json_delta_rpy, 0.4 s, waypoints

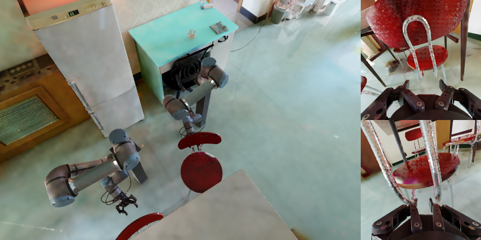R -278 -45 -385, -74 32 -59, 55 79 -27, 37. L -293 688 -249, -81 1 -59, 20 94 -27, 88. Camera -712 618 1455, 35 -37 -86, -72 -69 0

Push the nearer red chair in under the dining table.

{"right": {"position": {"x": -6.8, "y": 0.8, "z": 1.2}, "rotation": {"roll": 0.3, "pitch": 0.0, "yaw": 0.3}, "grip": 0.43}, "left": {"position": {"x": 0.0, "y": 0.1, "z": 0.0}, "rotation": {"roll": 0.0, "pitch": 0.0, "yaw": -0.1}}}
